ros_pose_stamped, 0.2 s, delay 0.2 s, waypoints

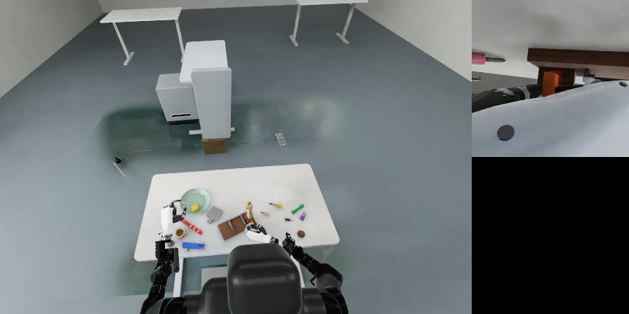R 438 -67 40, 86 11 -50, -19 98 -11, 10, tips -26 121 183, -32 158 204, -38 125 157, -59 130 148, -79 136 140. L 486 319 237, 70 -70 -15, 63 52 58, 43, tips 9 109 197, 11 186 203, 23 127 151, 45 133 146, 66 138 140. Camera -45 34 1238, 65 -2 -76, -5 -100 -2
right_pose: {position: {x: 0.4375, y: -0.0675, z: 0.0405}, orientation: {x: -0.109, y: 0.858, z: 0.001, w: 0.502}}
right_gripper: {position: 0.0099}
right_thumb: {thumb_x: -0.0259, thumb_y: 0.1209, thumb_z: 0.1831}
right_index: {index_x: -0.0323, index_y: 0.1582, index_z: 0.2039}
right_middle: {middle_x: -0.0382, middle_y: 0.1248, middle_z: 0.1570}
right_ring: {ring_x: -0.0586, ring_y: 0.1303, ring_z: 0.1482}
right_little: {little_x: -0.0789, little_y: 0.1364, little_z: 0.1403}
left_pose: {position: {x: 0.4859, y: 0.3191, z: 0.2370}, orientation: {x: 0.489, y: 0.579, z: -0.051, w: 0.651}}
left_gripper: {position: 0.0432}
left_thumb: {thumb_x: 0.0092, thumb_y: 0.1089, thumb_z: 0.1968}
left_index: {index_x: 0.0108, index_y: 0.1855, index_z: 0.2028}
left_middle: {middle_x: 0.0229, middle_y: 0.1272, middle_z: 0.1508}
left_ring: {ring_x: 0.0446, ring_y: 0.1329, ring_z: 0.1456}
left_little: {little_x: 0.0659, little_y: 0.1376, little_z: 0.1402}

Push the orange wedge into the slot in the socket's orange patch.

right_pose: {position: {x: 0.4457, y: -0.0639, z: 0.0405}, orientation: {x: -0.109, y: 0.857, z: -0.002, w: 0.503}}
right_gripper: {position: 0.0000}
right_thumb: {thumb_x: -0.0259, thumb_y: 0.1208, thumb_z: 0.1832}
right_index: {index_x: -0.0323, index_y: 0.1584, index_z: 0.2039}
left_pose: {position: {x: 0.4862, y: 0.3188, z: 0.2381}, orientation: {x: 0.488, y: 0.579, z: -0.052, w: 0.652}}
left_gripper: {position: 0.0421}
left_thumb: {thumb_x: 0.0092, thumb_y: 0.1080, thumb_z: 0.1968}
left_index: {index_x: 0.0107, index_y: 0.1861, index_z: 0.2028}
